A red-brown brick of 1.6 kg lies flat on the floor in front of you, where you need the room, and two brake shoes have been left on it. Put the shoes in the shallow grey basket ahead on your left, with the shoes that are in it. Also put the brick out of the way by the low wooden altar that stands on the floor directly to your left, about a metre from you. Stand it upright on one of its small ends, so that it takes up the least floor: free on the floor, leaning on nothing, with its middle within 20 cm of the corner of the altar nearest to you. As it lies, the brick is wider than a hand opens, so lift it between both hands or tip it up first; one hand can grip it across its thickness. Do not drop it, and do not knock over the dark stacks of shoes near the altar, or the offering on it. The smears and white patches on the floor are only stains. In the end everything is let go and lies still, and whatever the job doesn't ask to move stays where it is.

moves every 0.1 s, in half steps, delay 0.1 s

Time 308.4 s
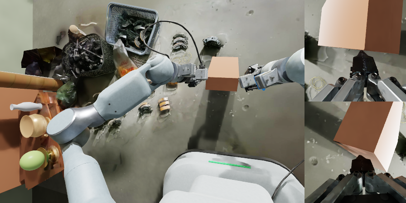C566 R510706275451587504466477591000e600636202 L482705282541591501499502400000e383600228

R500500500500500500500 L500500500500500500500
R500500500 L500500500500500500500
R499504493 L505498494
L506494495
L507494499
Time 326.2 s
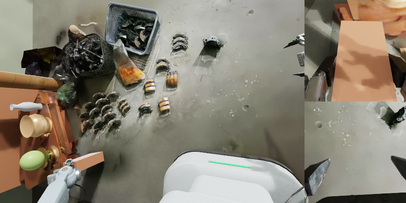C566 R548694287451587504467477591101e621613206 L268693149430569481475502597065e369568138

L499510498
L499512498
L497512500499500498490
L497510502
L495510504
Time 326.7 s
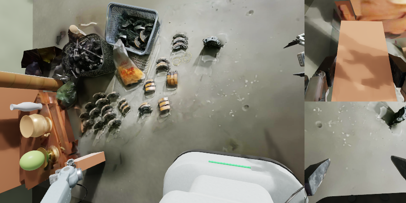C566 R548694287451587504467477591101e621613206 L269696148431569481474501597065e370571137

L497510502
L498506501
hold
hold
hold
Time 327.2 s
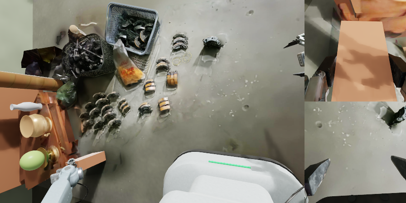C566 R548694287451587504467477591101e621613206 L268697149431569481474502597065e369573138

hold
hold
hold
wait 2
L501502502500500497537
L501502502500500497537
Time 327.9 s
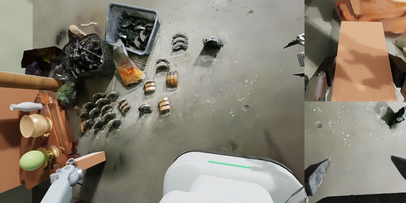C566 R548694287451587504467477591101e621613206 L268697149430569480475502597067e369573138

L503502500502500499533
L510508497500500497516
L511508494
L512508496
L512508496
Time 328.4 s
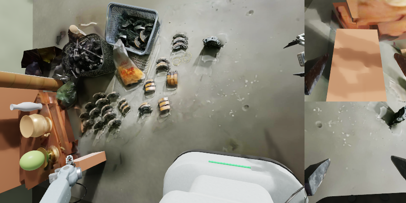C566 R548694287451587504467477591101e621613206 L266696149430569481475501597100e369571138

L512510496
L530494500
L546476505
L574448511
L592428517
L598418523
L594414526
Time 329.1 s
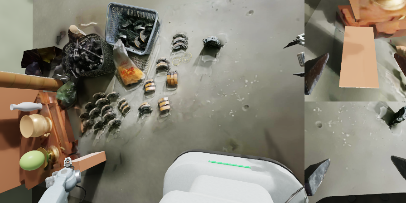C566 R548694287451587504467477591101e621613206 L279683151430568480474501597100e373559132

L573434519
L555456516
L533484507
L518498501
L510506497
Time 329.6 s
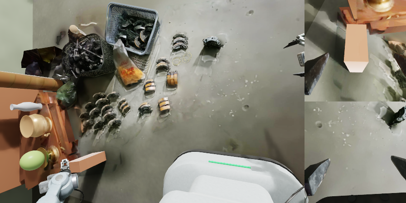C566 R548694287451587504467477591101e621613206 L290669155430569481475501597100e379547126

L509506495
L511506494
L511506494
L511506494
L511506494
L511506494
L508506497
L506504498
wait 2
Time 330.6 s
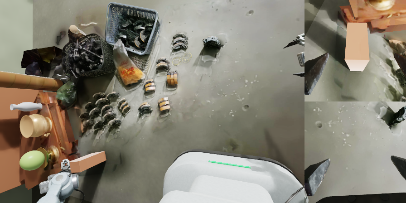C566 R548694287451587504467477591101e621613206 L291670155431570481475501597100e379547126

hold
hold
hold
hold
hold
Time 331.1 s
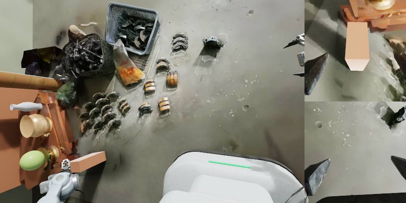C566 R548694287451587504467477591101e621613206 L292670155431570481475501597100e379547126

hold
hold
hold
hold
hold
